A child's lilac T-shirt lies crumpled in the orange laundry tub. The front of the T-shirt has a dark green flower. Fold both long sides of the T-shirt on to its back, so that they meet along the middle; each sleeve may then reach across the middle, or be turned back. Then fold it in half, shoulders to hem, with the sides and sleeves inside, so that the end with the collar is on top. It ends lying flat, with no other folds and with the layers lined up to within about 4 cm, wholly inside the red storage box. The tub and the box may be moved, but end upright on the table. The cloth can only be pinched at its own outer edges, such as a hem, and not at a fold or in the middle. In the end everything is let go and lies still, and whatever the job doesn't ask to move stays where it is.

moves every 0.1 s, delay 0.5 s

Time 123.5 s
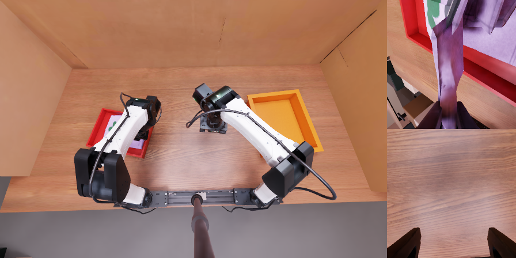C571 R521659304499600498600501493055 L427665296432573488574567491011

R527494492501494501500 L498517496502499508490
R529494492501495501500 L498519495500499509490
R525494492501496501500 L498517494500499508490
R520494492501496500500 L497515495501499506490
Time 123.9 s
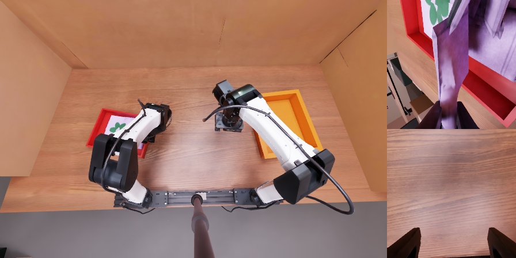C571 R535658305499600498600500496055 L430673296424564489565576494011

R516495492500496500500 L497514495501500505490
R514495492500497501500 L496513495499500504490
R512495492 L496513495498500504490
R511495491 L496512495498500504490
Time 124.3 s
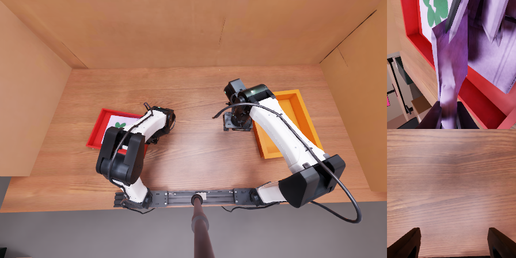C571 R542658305500600499600500500055 L431678297420559490560580497011

R509495490 L496513494498500504490
R507496490 L496513493498500503490
R505496490 L496511493498500503490
R505496491 L497508493497500502490
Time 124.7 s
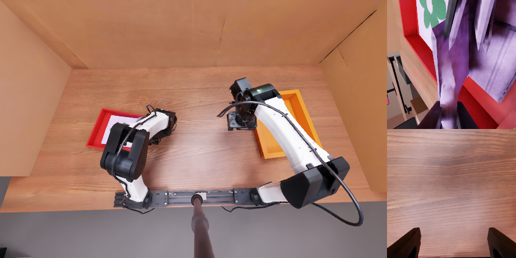C571 R546657306500600499600500502055 L431681297418557491557582500011

R505495491 L497507493497500502490
R505495491 L497507493497500502490
R503496493 L497507493497500501490
R501498496 L498507493497500501490
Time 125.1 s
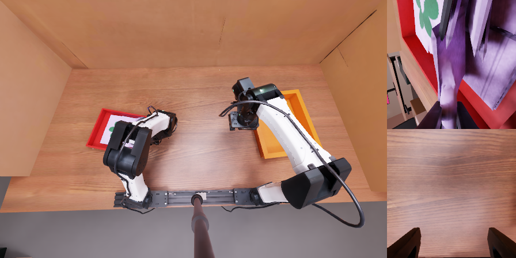C571 R547657306500600499600500503055 L430683297417556492556583501011

R500500497 L498505494
L499503496
L500502497
L500502498
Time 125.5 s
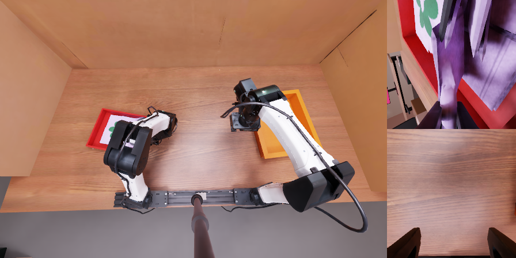C571 R548656304500600500600500503055 L430684297417555492555584501011

hold
hold
hold
L501501499500500500518
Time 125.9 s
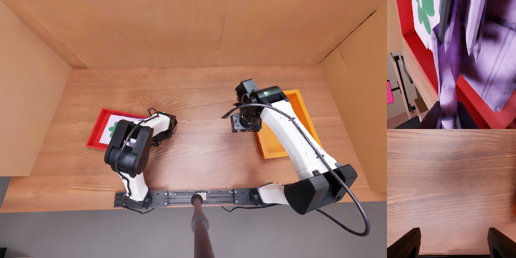C571 R549656303500600500600500503055 L429685296416554491554584499011

L501501500500500500518
L500500500500500500513
hold
L500498501
L500498501
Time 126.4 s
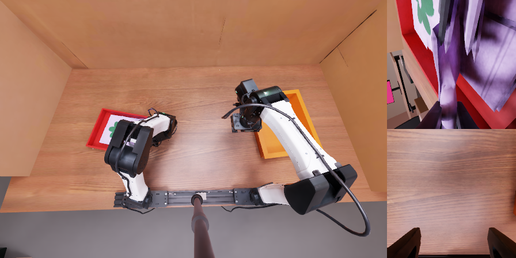C571 R549656303500600500600501503055 L429685295416554491554584499013

L500498501
L500498501
L510487502
L520476503
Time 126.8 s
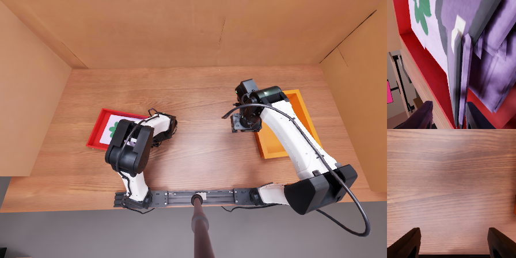C571 R549656303499600499600501503055 L429686295416554490554584500028

L529469507503500498500
L532469510506499496500
L533475505507501490500
L535480501507504485500
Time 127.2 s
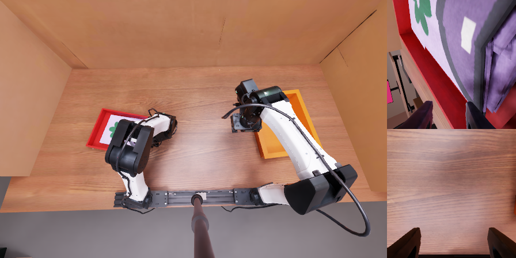C571 R549656303499600499600501503055 L430686295416553490554584498028

L536482496505507481506
L537484493502510478506
L537487492500512477506
L536489489498513477500
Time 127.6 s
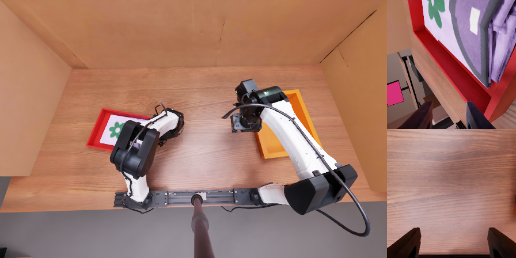C571 R549656303499600499600501503055 L438677295415552491553585493028

L535491487496514478500
L535492487496515478500
L536492487496516478505
L536491486496516479505
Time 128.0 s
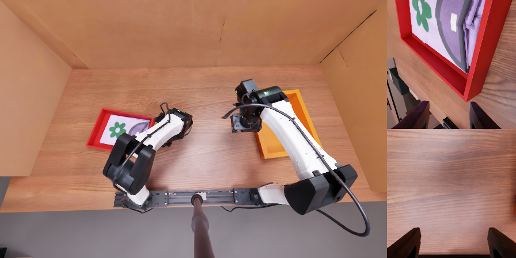C571 R549656303499600499600501503055 L449671295425567502566575495034

L536491486496516479505
L537491486497516478500
L537490486497516478500
L537490485497516478500
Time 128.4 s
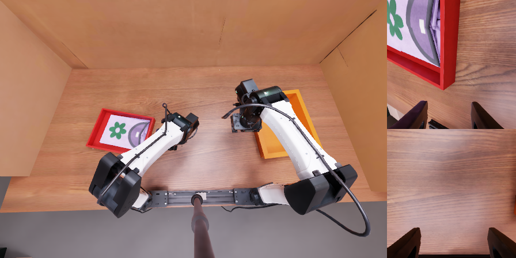C571 R549656303499600499600501503055 L461668292443581512580558486037

L537490485497517478500
L535490486497516480500
L526492488497513485500
L522494490497511487507
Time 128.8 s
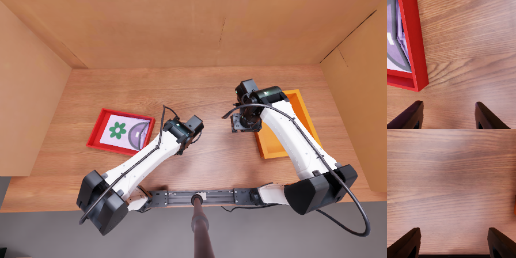C571 R549656303499600499600501503055 L472665289465592519588540473043

L520494491498510488507
L519493491499510488500
L517493492499509489500
L514494493499508491500
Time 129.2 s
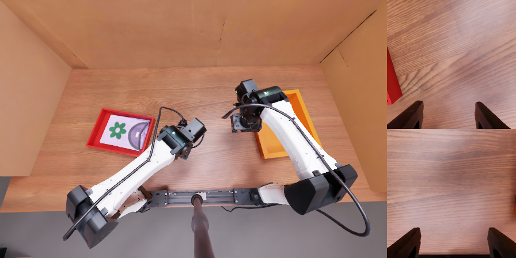C571 R549656303499600499600501503055 L483662286487597522590521461043

L513494494499508492500
L512494494500507493500
L512494494500507493500
L512494494500507493500
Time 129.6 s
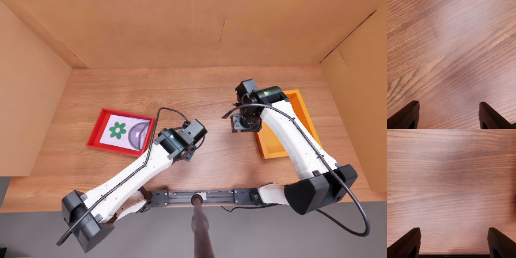C571 R549656303499600499600501503055 L489661284500598521588510454049

L509494496500506494500
L506495496500505495500
L504496497500504496500
L503496498501504497500
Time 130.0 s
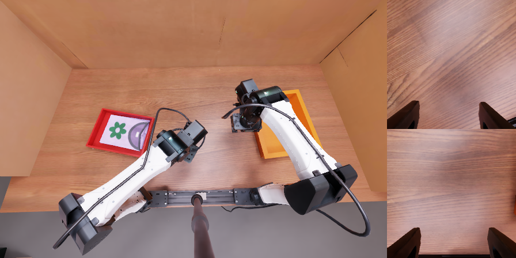C571 R549656303499600499600501503055 L492660283506598521587505450049

L503496498501503497500
L503496498501503497500
L502496499500503498500
L501498499
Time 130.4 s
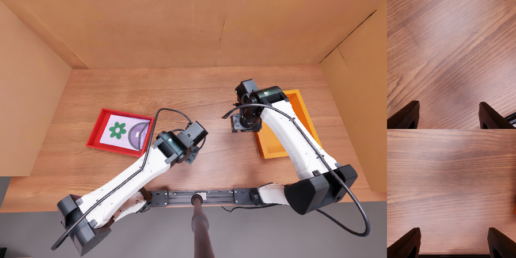C571 R549656303499600499600501503055 L494660282510597520586502448049

hold
hold
hold
hold
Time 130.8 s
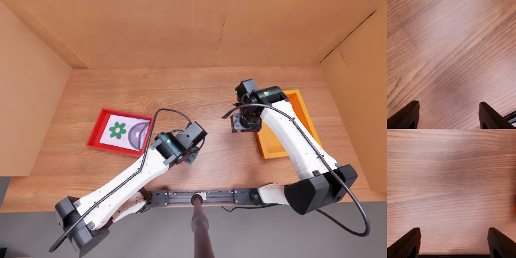C571 R549656303499600499600501503055 L494659282512597521585501447049

hold
hold
hold
hold
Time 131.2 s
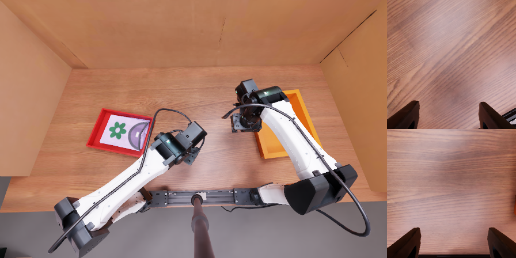C571 R549656303499600499600501503055 L494659281514597520584500445049

hold
hold
hold
hold
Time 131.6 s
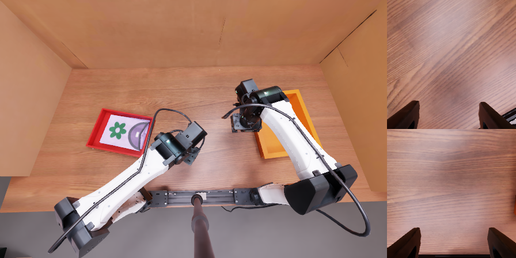C571 R549656303499600499600501503055 L495659281514597520583500445049

hold
hold
hold
hold
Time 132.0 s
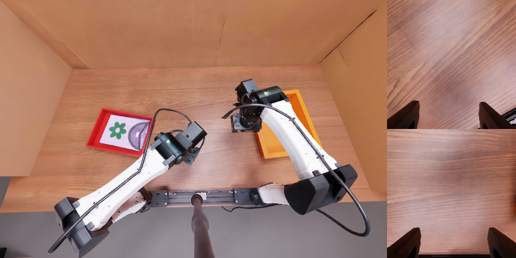C571 R549656303499600499600501503055 L494659281513597520583500445049

done
